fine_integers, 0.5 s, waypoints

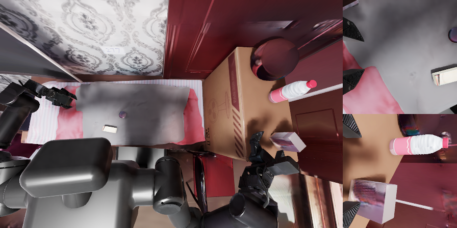R 146 -691 558, 62 -67 -42, -72 -69 5, 103. L 362 377 199, -4 -8 -100, -92 40 0, 49. Camera 146 -196 1165, 16 -8 -98, 2 -100 8
14573,-69115,55842,21485,-8695,13413,10300,36236,37744,19856,16823,-25580,716,4933

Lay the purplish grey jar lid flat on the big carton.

24677,-55492,50106,23779,-4607,13469,10300,36232,37747,19849,16828,-25576,714,5022
